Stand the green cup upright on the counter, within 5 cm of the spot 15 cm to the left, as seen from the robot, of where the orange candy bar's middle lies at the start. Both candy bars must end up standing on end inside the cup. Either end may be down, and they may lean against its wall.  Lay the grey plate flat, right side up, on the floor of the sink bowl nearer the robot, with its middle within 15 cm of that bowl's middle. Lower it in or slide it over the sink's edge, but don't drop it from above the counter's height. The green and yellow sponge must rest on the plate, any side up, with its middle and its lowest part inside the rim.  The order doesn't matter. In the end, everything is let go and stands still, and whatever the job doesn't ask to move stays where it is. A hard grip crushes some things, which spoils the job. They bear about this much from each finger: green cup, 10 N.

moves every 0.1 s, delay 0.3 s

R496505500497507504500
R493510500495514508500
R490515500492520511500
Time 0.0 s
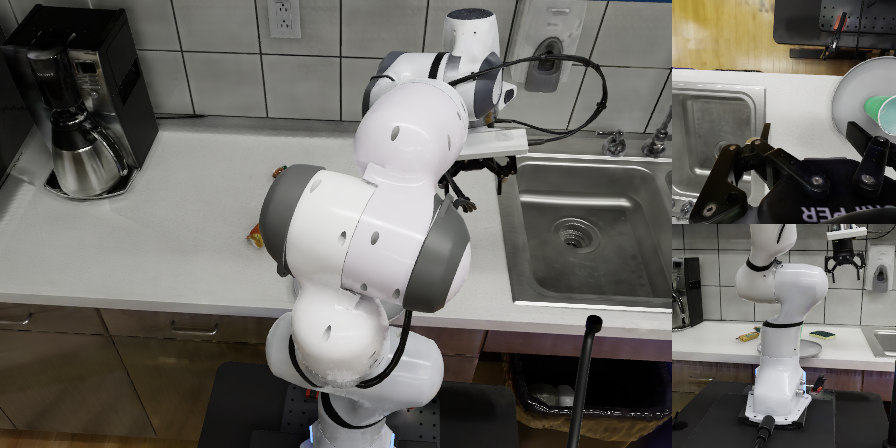C547 R560713461514598487401514500088e506625361

R491515501491524513500
R492514503490525513500
R493513504489526513500
R492512504489526514500
R492512504489526514500
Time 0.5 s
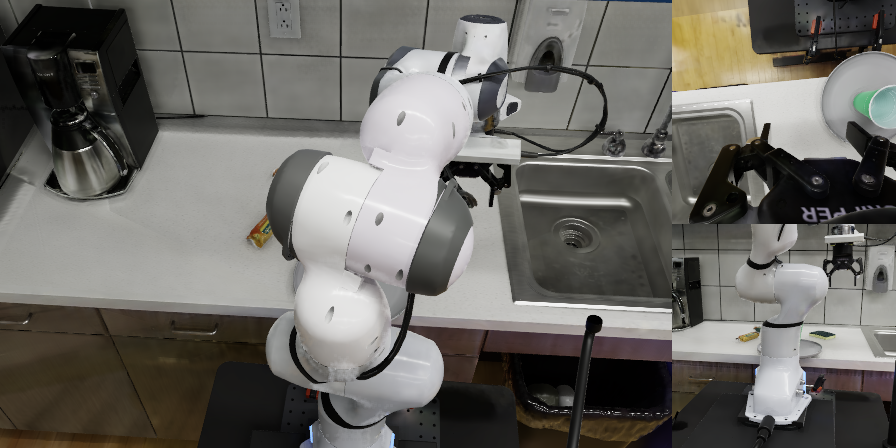C547 R556719460499598480402503520088e507624368

R492511504489525514500
R491511504489525514500
R491510504489525514500
R490510504489525514500
R491510504489525513500
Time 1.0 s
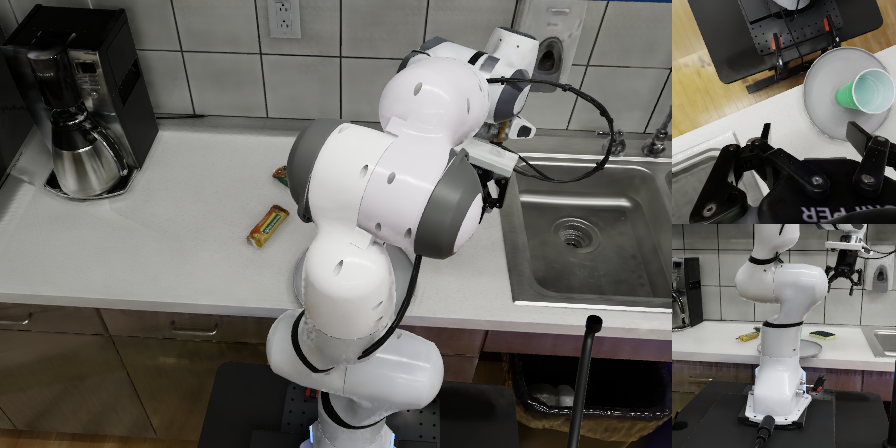C547 R552726460475593473413491549088e512624380

R491510504489525513500
R490510504489525514500
R490510504489525514500
R491510504489525514500
R491510504489525514500
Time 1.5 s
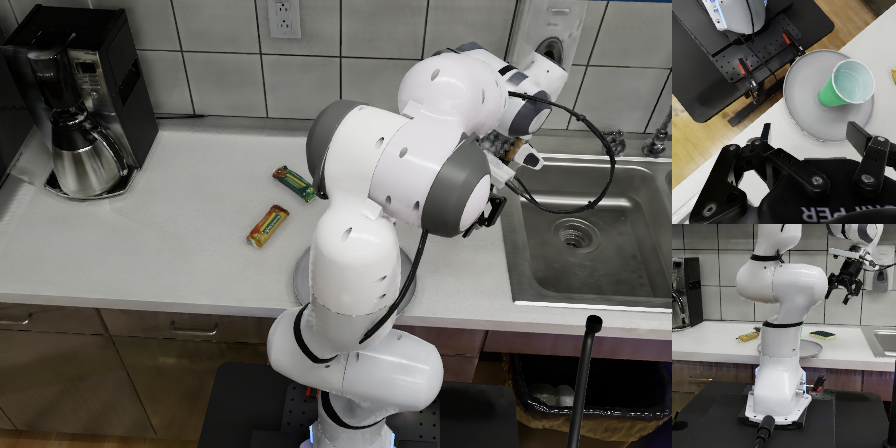C547 R547732461452584474434485574088e516626389

R491509504489525514500
R490509504489525515500
R489510503489525515500
R488511502489525515500
R488510501489524514500
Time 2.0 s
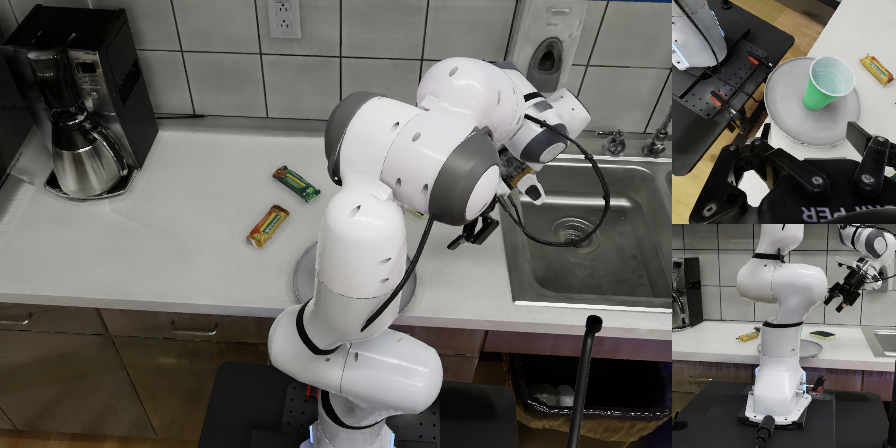C547 R544738462432572484462485592088e521629396

R489508501491521513500
R491505501492518511500
R493500501494513508500
R494499501495511507500
R494499501495512507500
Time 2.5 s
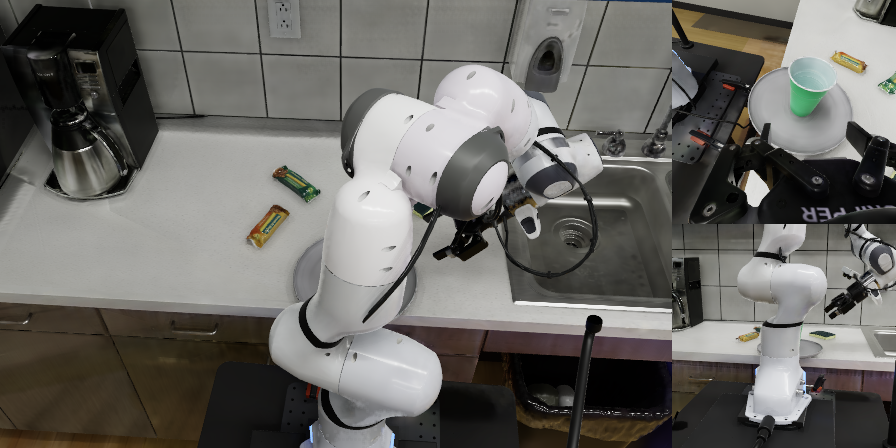C547 R540744463420559497490492599088e524631400

R493500501494513508500
R493502501494514509500
R495501500495510507500
R497499500497507505500
R499497501498504503500
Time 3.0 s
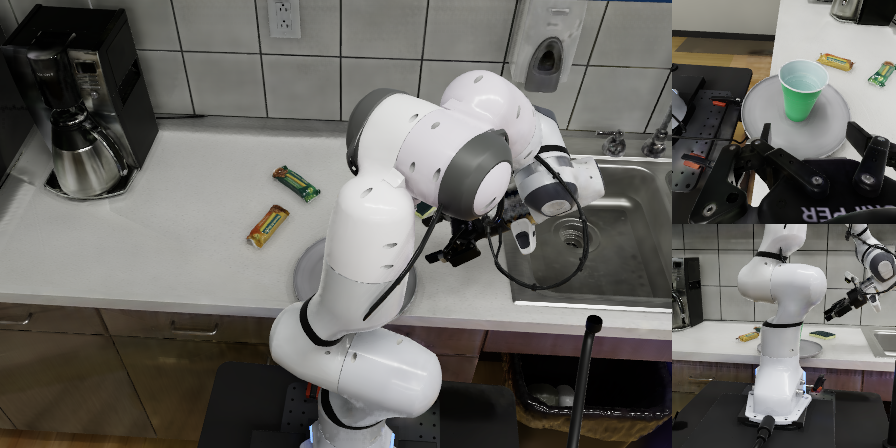C547 R538746463416553505504497600088e526632401

R499495502498503502500
R499494502498503502500
R499494502498503502500
R499495501
R500495500
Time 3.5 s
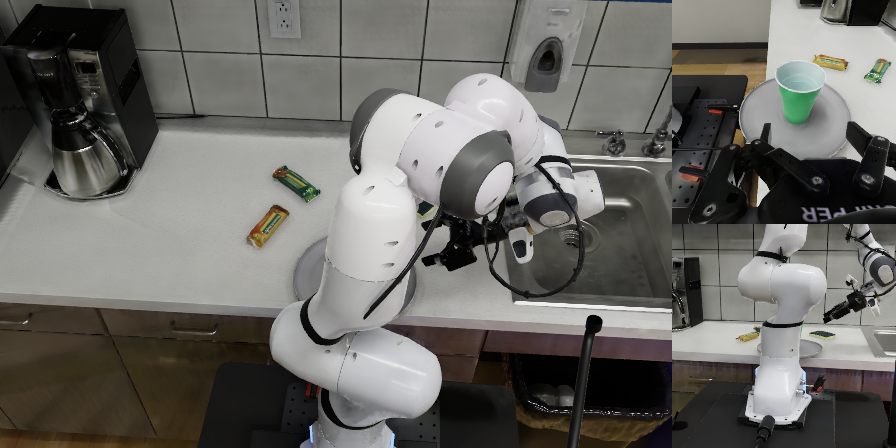C547 R537747463415551508508499600088e526632402

R500496499
R500497499
R500497500
R500498500
hold
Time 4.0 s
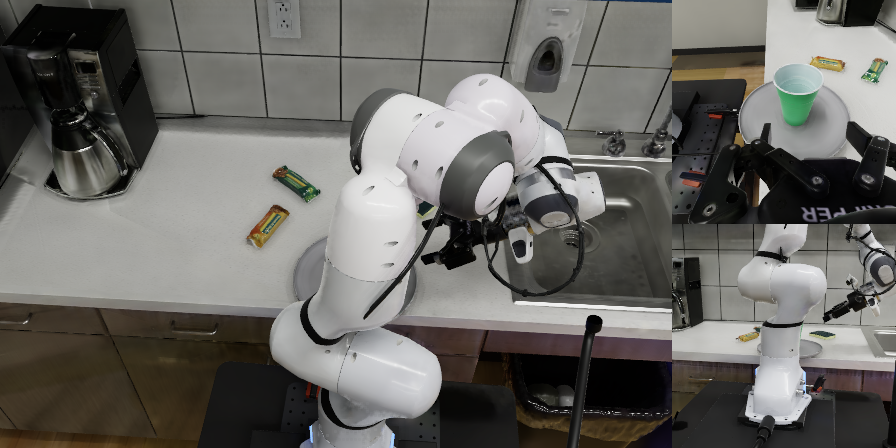C547 R537746463414550509510501599088e527632402

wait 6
R491513500501500502500
R483525501501500505500
R475537501501500507500
R480535501501499505500
R479541501502498505500
R478543503503499504500
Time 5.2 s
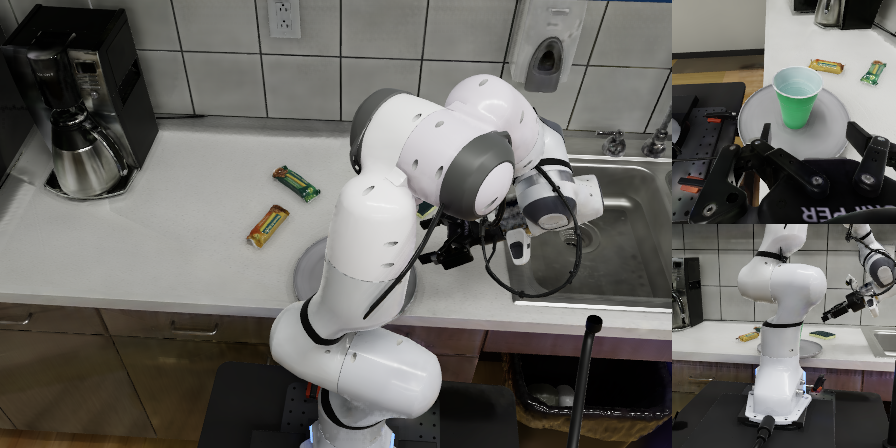C547 R534748464412547510512501599088e527633403

R476545503503499504500
R469544503503499503500
R464542503503499503500
R460533503
R458525503
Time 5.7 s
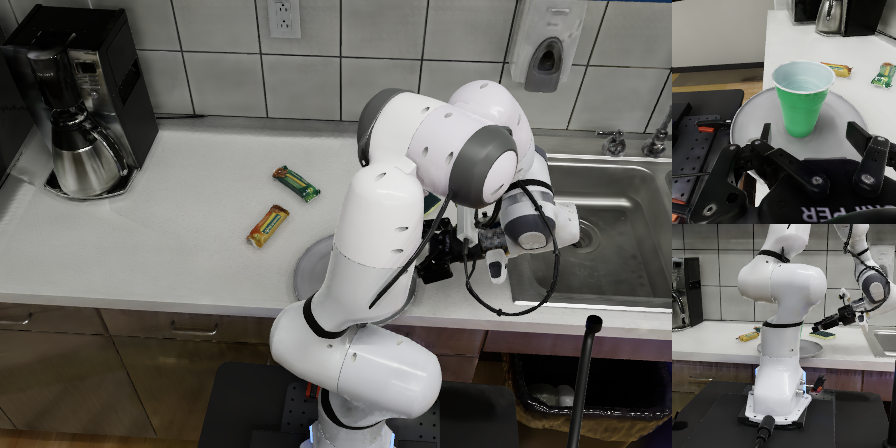C547 R525759464408539510512502599088e529637411

R457518503502499498500
R456513503502499497500
R469510501502499496490
R482508499502499496490
R493506498503500496492
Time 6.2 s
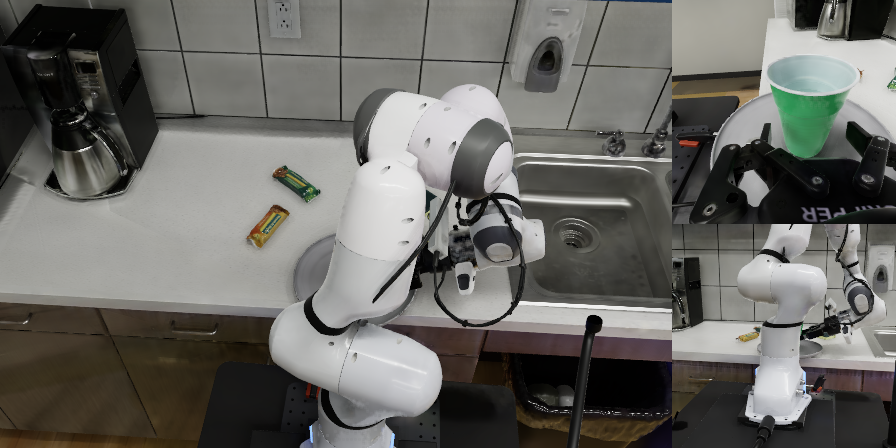C547 R510766466407534510511502599088e528640416

R498506498503501496500
R499506497502501496500
R499507497502500496500
R498505497502500497500
R498503498
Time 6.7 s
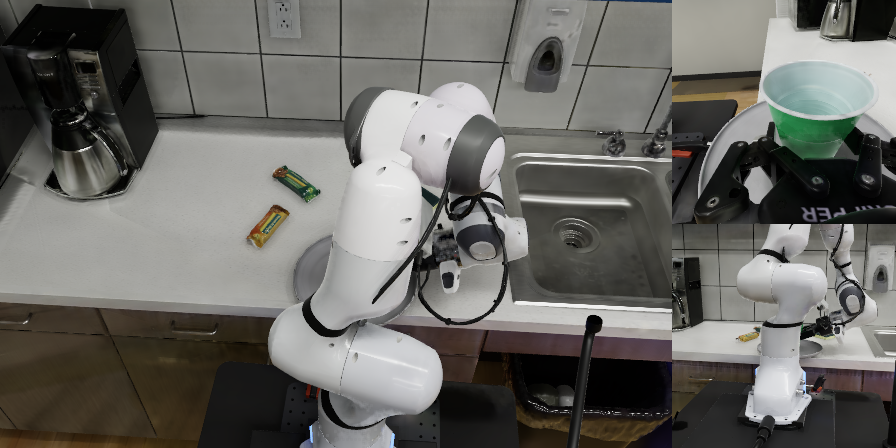C547 R506766467407535509511502599078e526639416

R498502499
R498501500
R499488502
R499475504
R500456503
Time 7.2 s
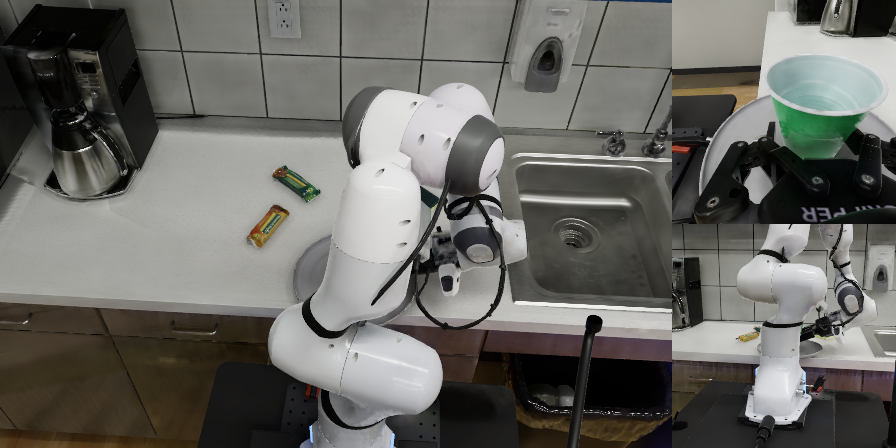C547 R506767466408538510511500599078e525638414

R500441501
R500450497
R500465494497499501500
R500481491496499502500
R501492490496499503500
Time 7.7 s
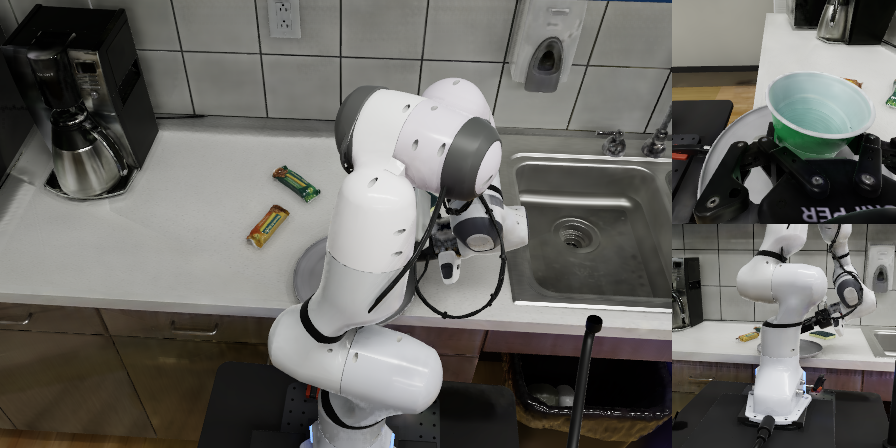C547 R505756469409539512511497599078e523634408

R502497491495498503500
R502497492495498503500
R503498495496498502500
R503499499
R503500501
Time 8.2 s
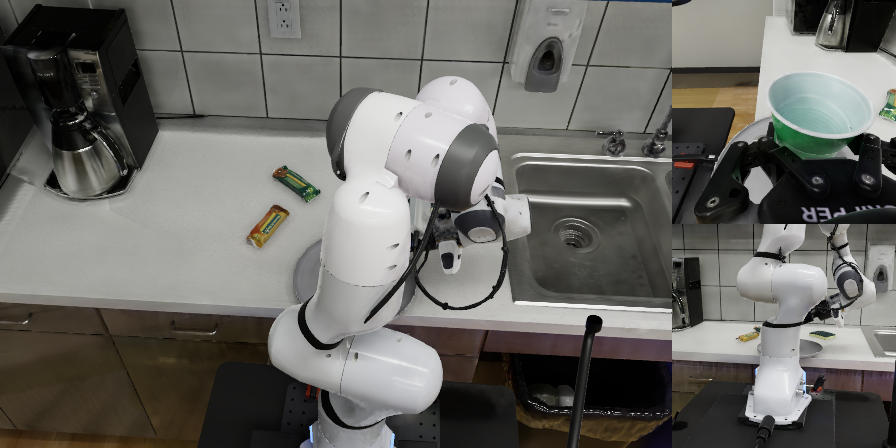C547 R505752467408538511511498599078e521631402

R502500503
R501501503
R501501502
hold
hold
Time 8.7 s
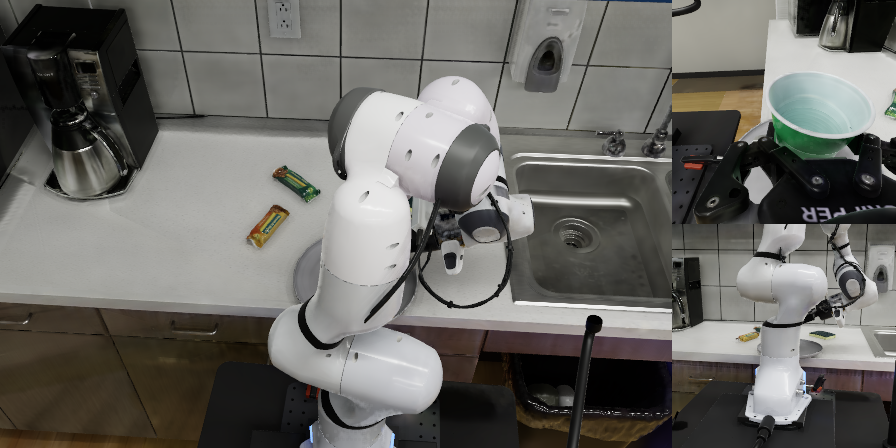C547 R505751466408537510510500599078e521631403

hold
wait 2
R487494506
R474489511
R462484517
R464484517
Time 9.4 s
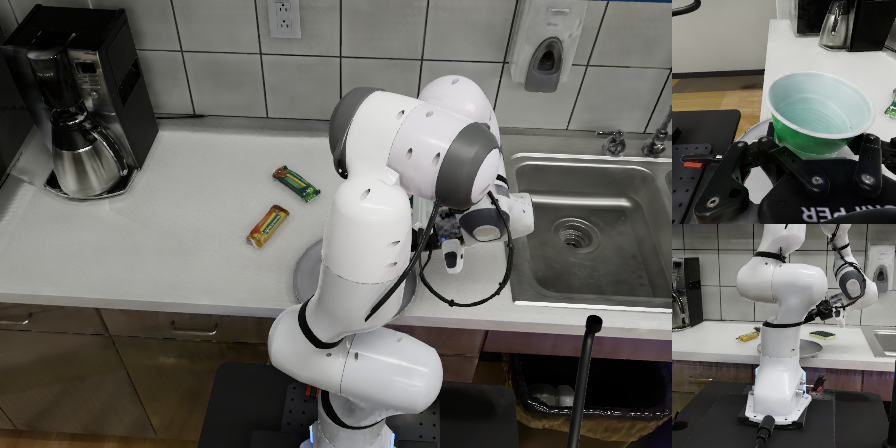C547 R505751467408537509510501600078e521631403

R462488518
R461493518501502498500
R457497519501502498500
R464500515501502498500
R463502515501502497500
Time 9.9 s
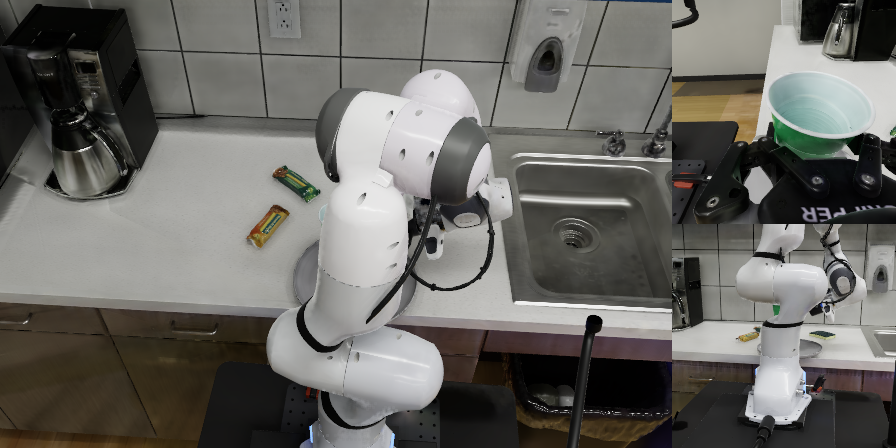C547 R493747473407536505506501600078e517630403

R462502517501502497500
R459502520501502498500
R466503517
R465503518500501497500
R464504521
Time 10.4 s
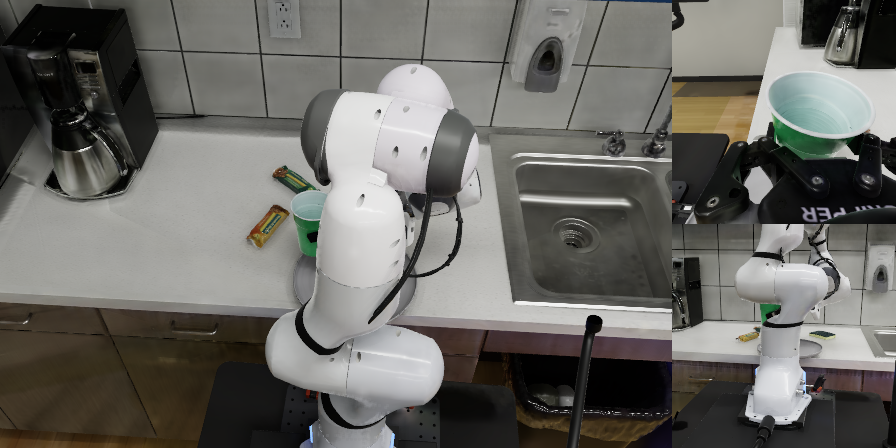C547 R478746478407535503503500600078e513630404

R460505525500501498500
R467506522
R466508522500500498500
R465509524
R460509527500501498500
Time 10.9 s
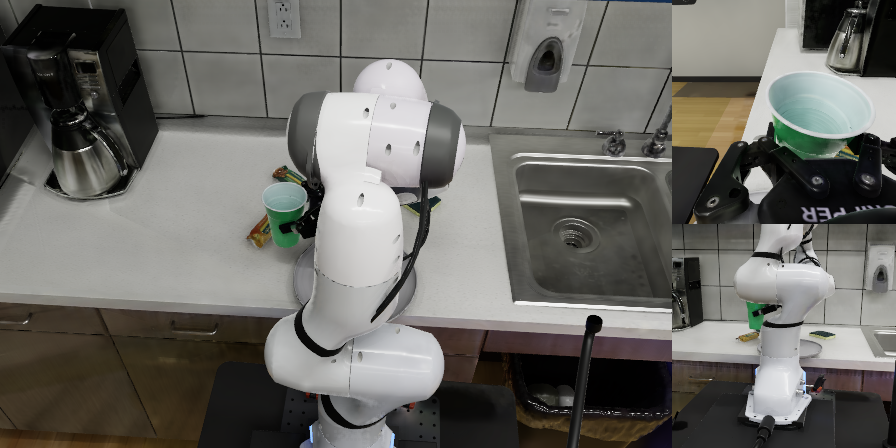C547 R464745483407536500500500600078e509631406

R466508523
R465508523500501498500
R464508525500501498500
R460508527500501499500
R466508524
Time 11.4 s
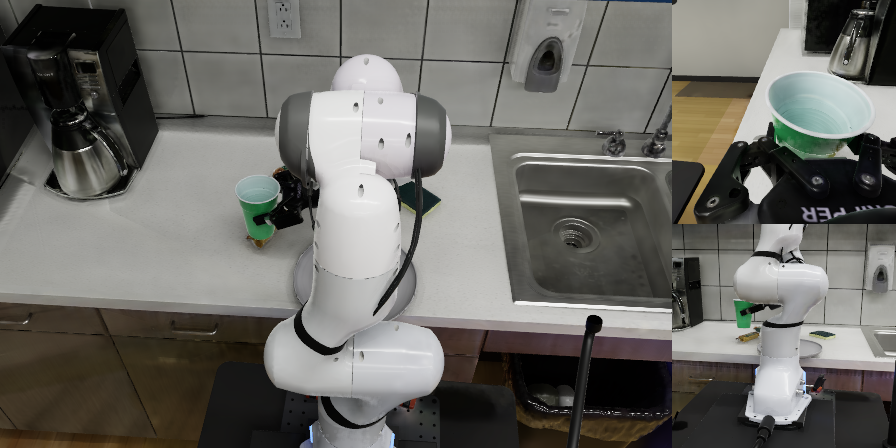C547 R450746489407536497496500600078e506633411

R465509524500501498500
R464509525500501498500
R459508528500501498500
R465507525
R464511525500502499500
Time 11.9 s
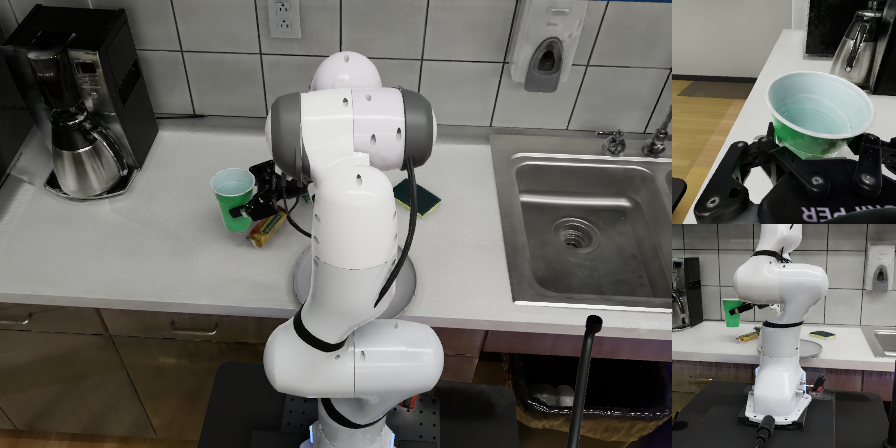C547 R437746495407537493493500600078e502636416

R464516525500502499500
R462519527500502499500
R465528525
R470534523
R477536520499503500500
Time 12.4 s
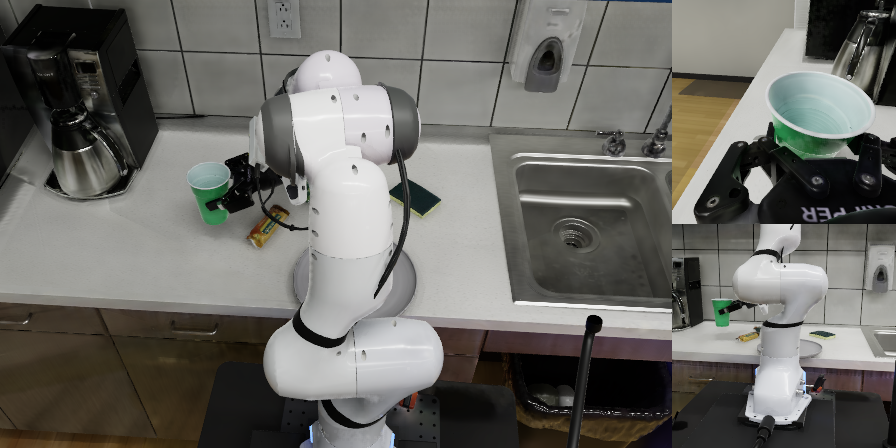C547 R423748501408537490490499599078e498640423

R483533518500504500500
R488525517501504500500
R492521514502504500500
R494518512502504500500
R496516510503504500500
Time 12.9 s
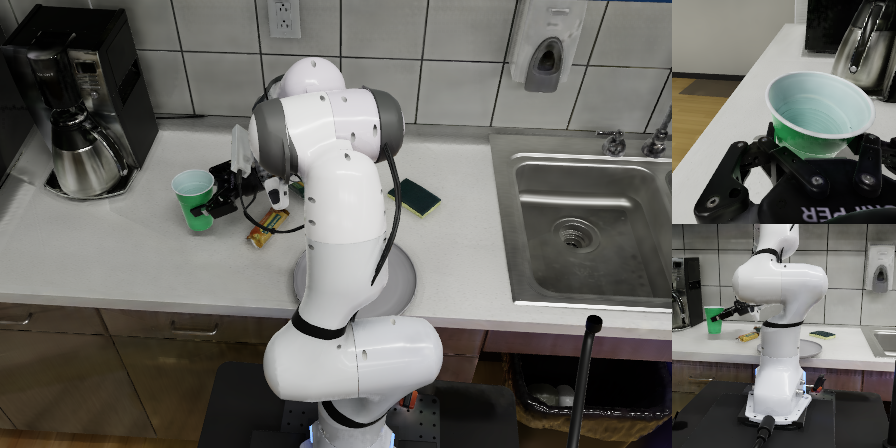C547 R415758505408537489489502599078e495647430

R496516509503503500500
R496515509503503499500
R496515509503503499500
R496515508503503499500
R497513507503503499500
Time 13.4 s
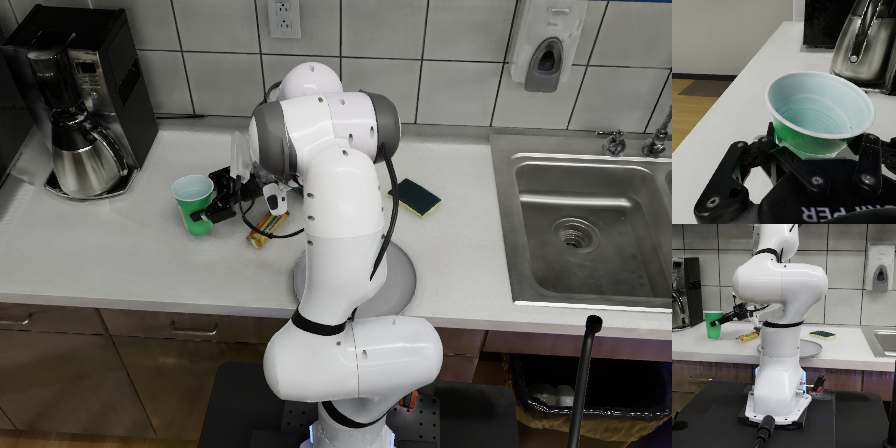C547 R414763506408537489489503599078e494651434

R497511507503504499510
R498508507503504500510
R498506507503504500508
R498505507503503500500
R498504507503503499500
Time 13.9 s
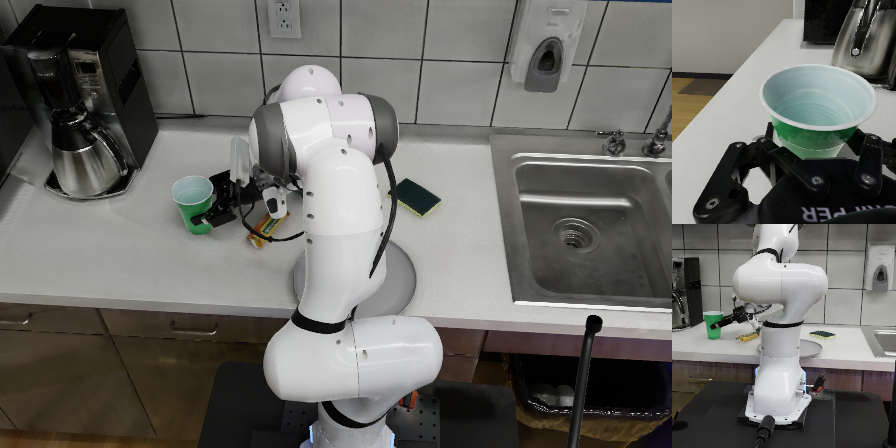C547 R413766506408537489489503599088e493653435

R499503505502503499500
R499502503
hold
hold
R502500499
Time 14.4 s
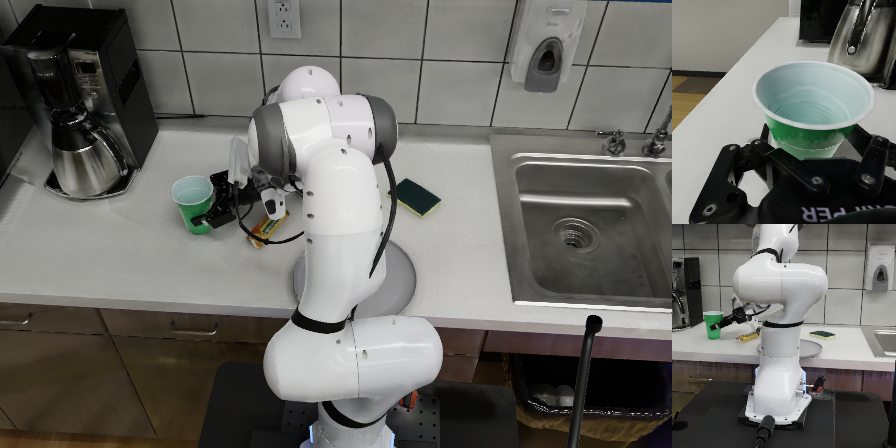C547 R413767508408538492491500600088e493653436

R502500499
R502500499
R501500498
R500499498
R500499498
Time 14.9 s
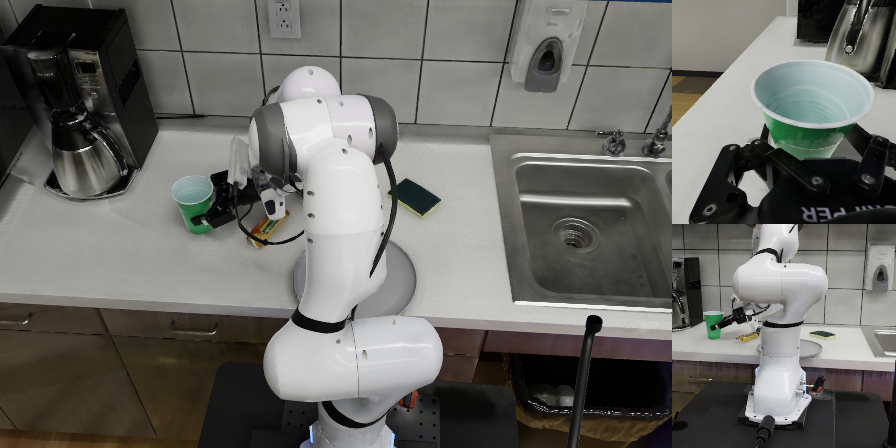C547 R413767509408538493492500600088e494653436

R500499498
R500500498
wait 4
R515495501
R530491502
R543488503
R537488500
R539485499499499499500
R539485499498499497500
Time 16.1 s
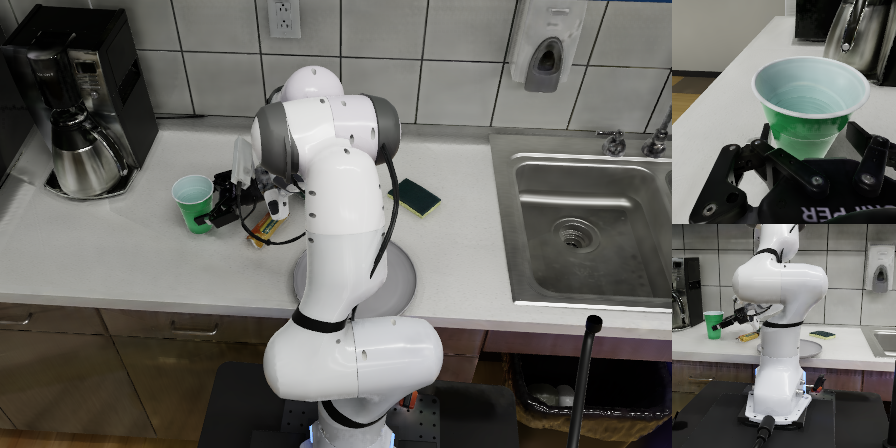C547 R418767510408538494494500600088e495653435

R533486497498499497500
R530486502495502492500
R526487506492505487500
R523488511490508482500
R520489515490510479500
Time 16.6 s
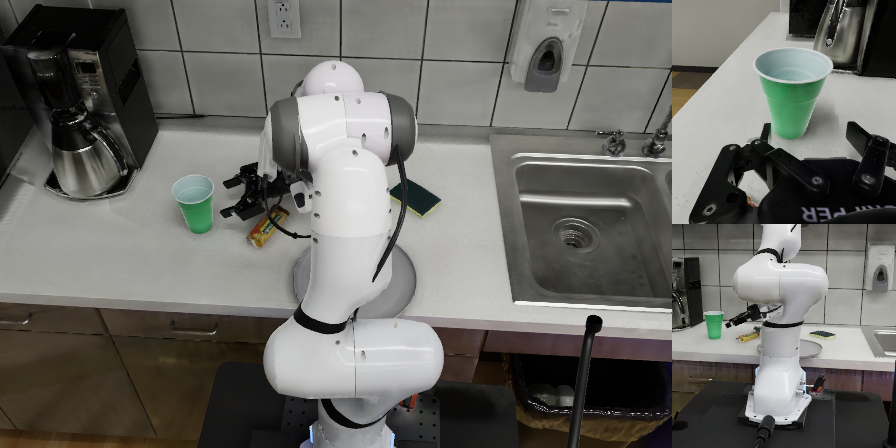C547 R432764513409541497496499600088e499649433

R518490516490512477500
R517492516490512476500
R518493517489513476500
R519493518489513476500
R520493521490514477500
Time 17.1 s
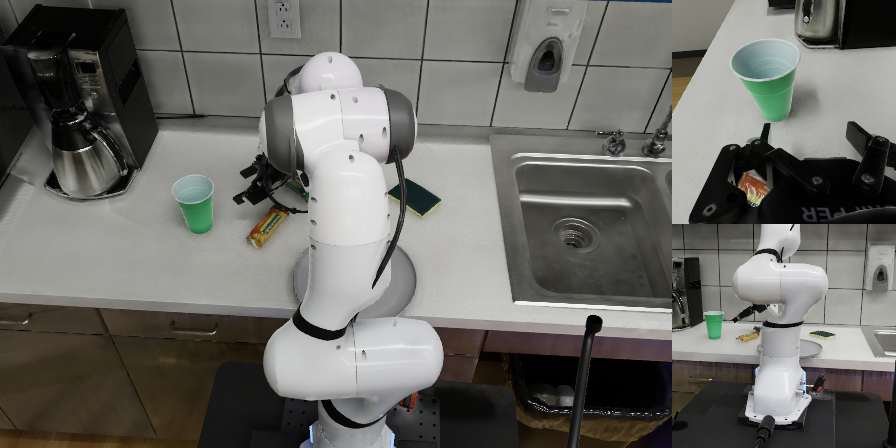C547 R440761520421561502509508599088e498644428

R519493524491514477500
R519493526491514477500
R518493527491514477500
R518493528491514477478
R518494529491514477478
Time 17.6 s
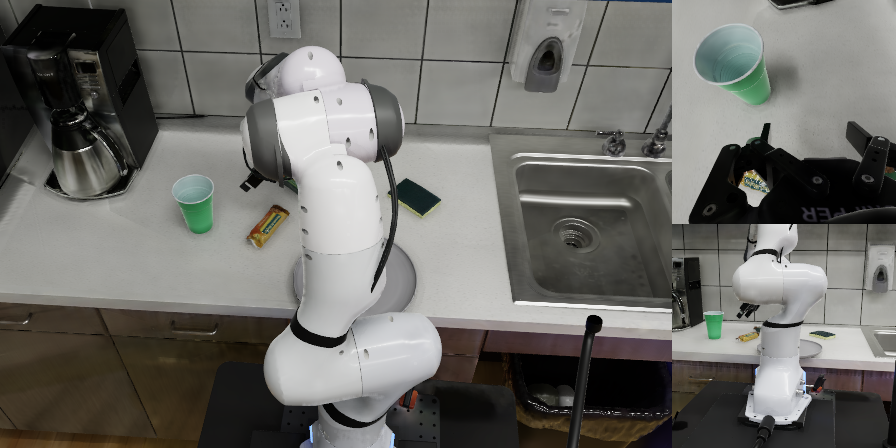C547 R447759526442581505528514595088e493641423

R518497530491514477480
R518499530490514477490
R519500529490514476500
R519499530490514476500
R514500524492510482500
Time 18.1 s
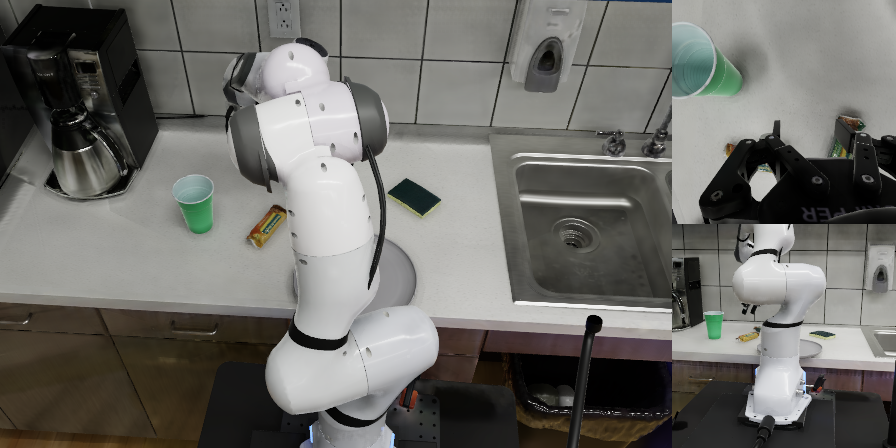C547 R453756534467594504546512588066e487643424

R512500523493510483500
R513500521493509483500
R514499520493509483500
R510498517495507487500
R508498515496506488500
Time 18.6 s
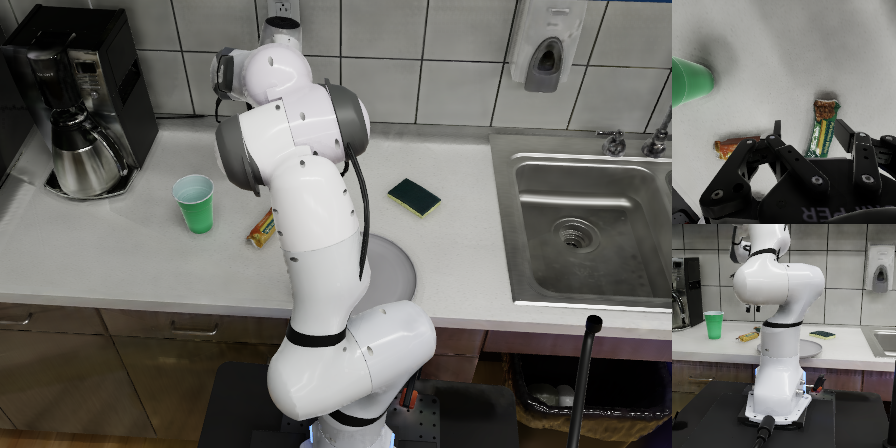C547 R459755540488599499559508580066e482649429

R509498513496506488500
R509498513495506488500
R509497513495506488500
R509497514496506488500
R508498513497505488500
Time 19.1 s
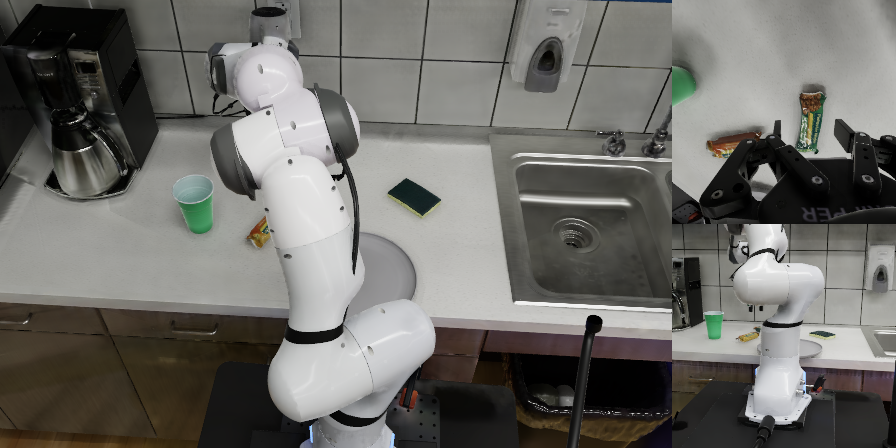C547 R461755544498600494565505575066e479655433

R506498510497504490500
R504498507498503492500
R503498505498502494500
R503498504499502495500
R503497503499501495500
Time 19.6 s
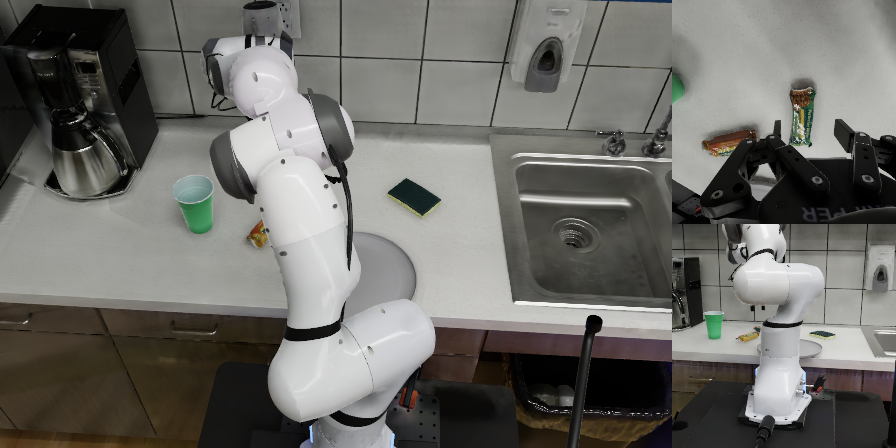C547 R463754547505599491569503572066e477660437

R501497503499501496500
R500498503
R499498502
hold
hold
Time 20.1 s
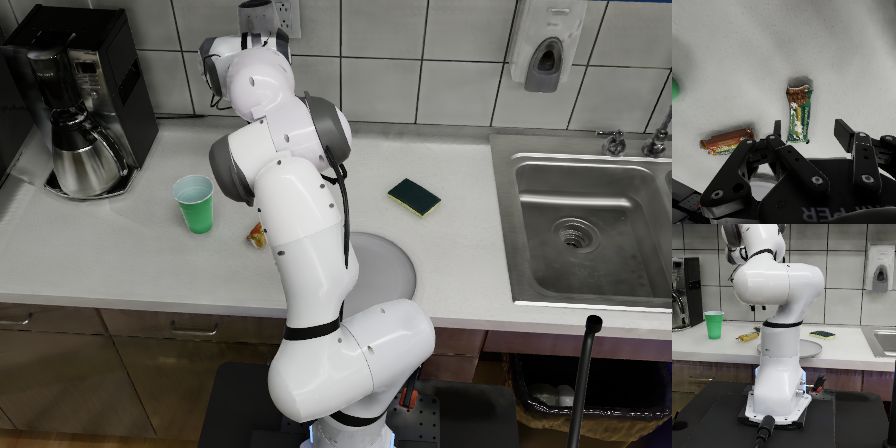C547 R464754547509599490570501572066e477663438

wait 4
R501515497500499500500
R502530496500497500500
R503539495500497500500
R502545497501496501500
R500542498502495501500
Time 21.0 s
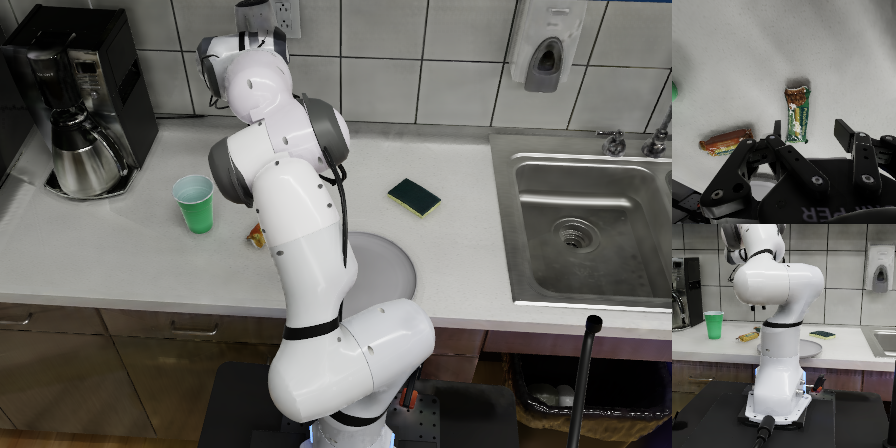C547 R464756547511599489570500571066e476665439

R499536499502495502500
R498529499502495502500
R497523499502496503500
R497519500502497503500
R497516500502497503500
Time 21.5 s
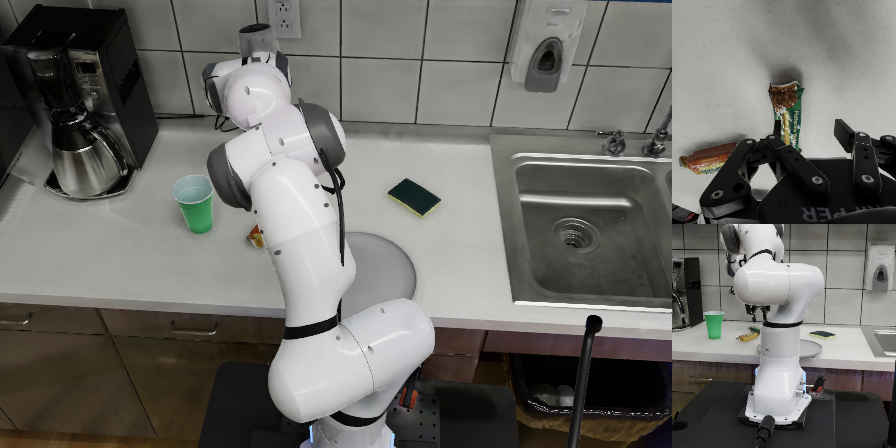C547 R466770546513599489569500573066e475668440

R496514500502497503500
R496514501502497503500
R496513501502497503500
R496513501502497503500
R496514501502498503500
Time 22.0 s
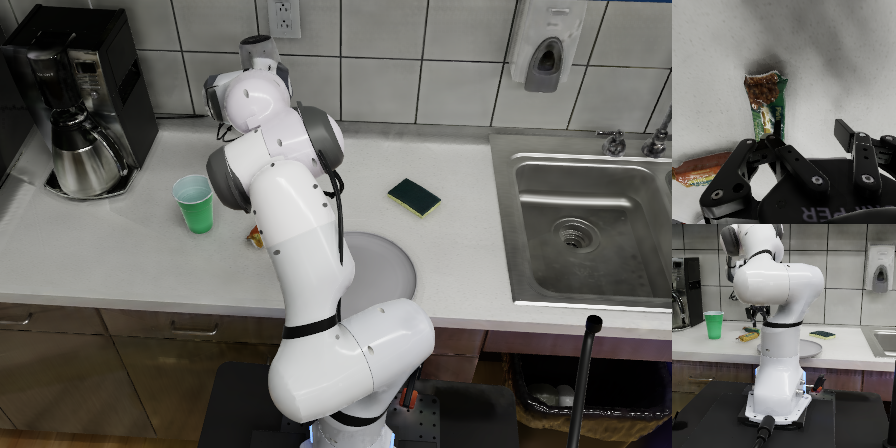C547 R466775546513599489568499573066e474670441

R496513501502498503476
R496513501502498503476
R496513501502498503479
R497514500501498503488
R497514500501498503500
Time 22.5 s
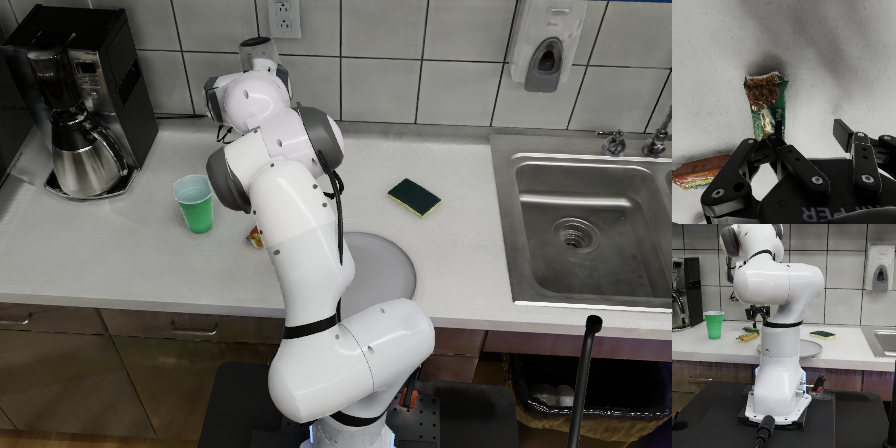C547 R466775546513599489568499573054e474670441

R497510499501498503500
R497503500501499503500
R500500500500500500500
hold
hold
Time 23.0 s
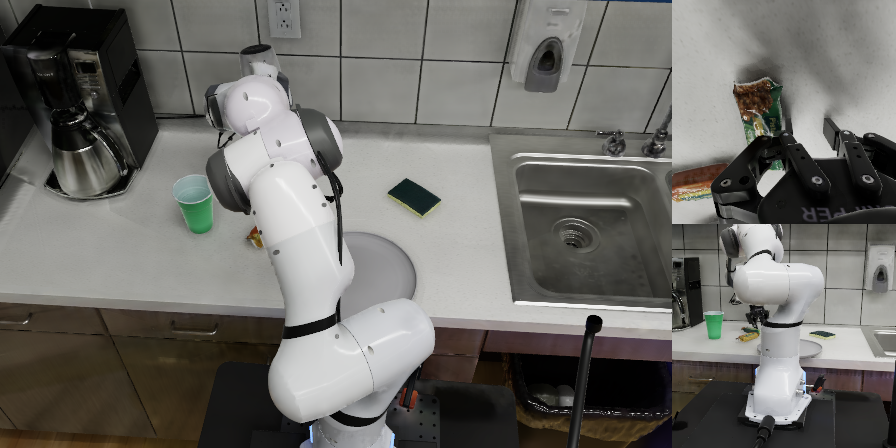C547 R466779546513599490567499574042e474671441

hold
R500485500
R499469500
R486459497500498501524
R474451493500496501524
R469455489499496501521
R471463488498496500512
R478473488498497499500
R485480491498498499500
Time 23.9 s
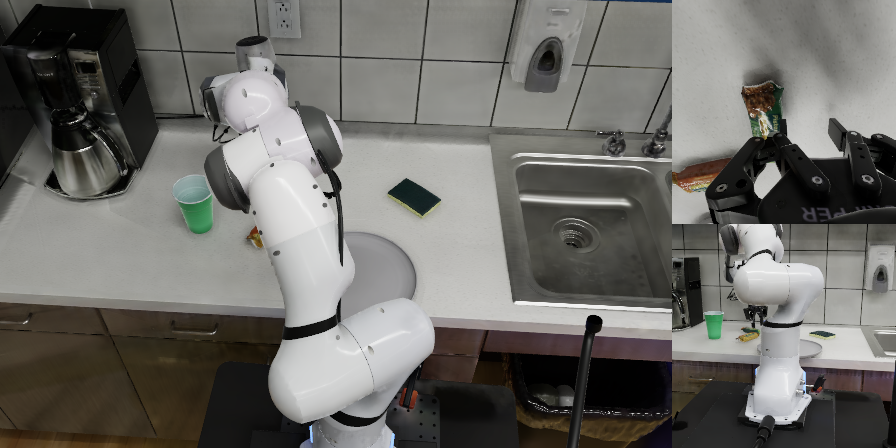C547 R460771546511599492565499576062e473668440

R491483492
R493483493498499498500
R494482494
R493481494499499498500
R493481494
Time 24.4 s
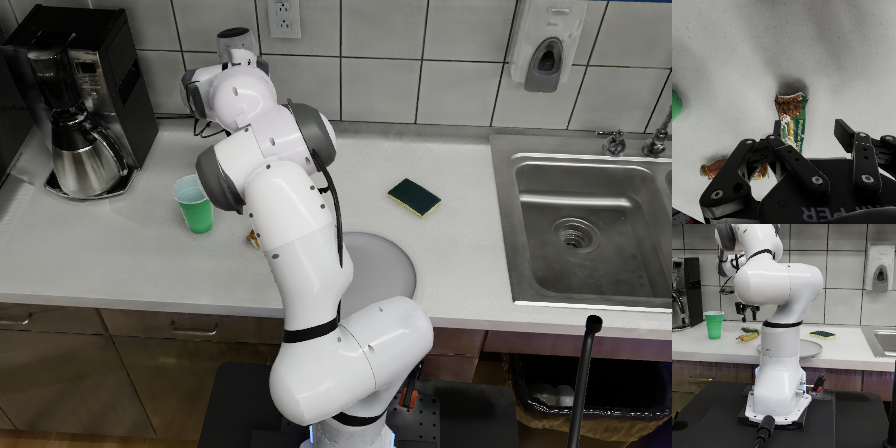C547 R452768544510599492562500578066e471666437

R494482494
R497483494
R500484495
R502485495
R502485495
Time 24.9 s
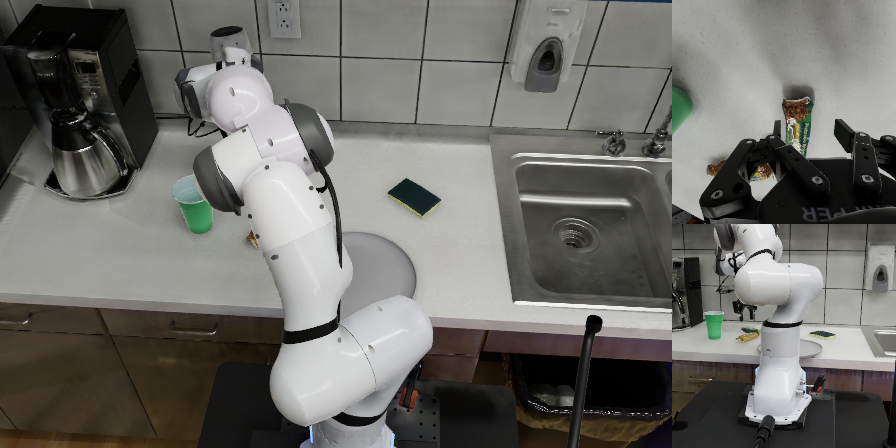C547 R449766544510599493561500579066e470665437

R502485495
R502485495
R501487496
R500491498
R500496499
hold
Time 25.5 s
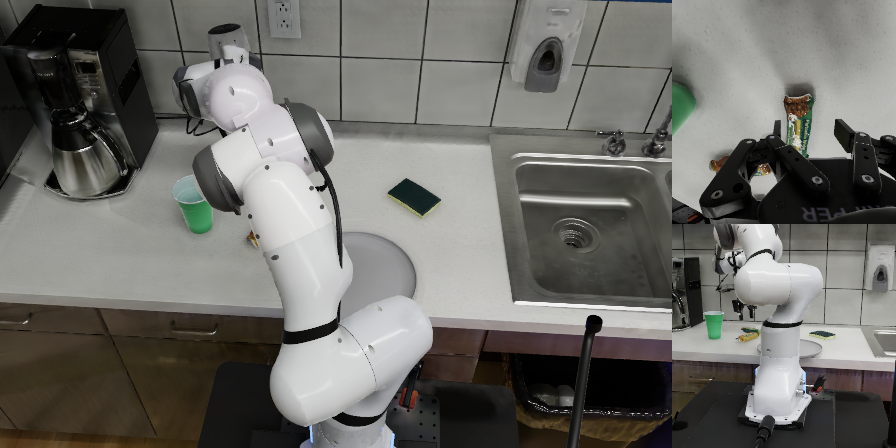C547 R450763543511599492561500579066e470665436

R500503500
R500503500
R500503501
R500503501
R501503501
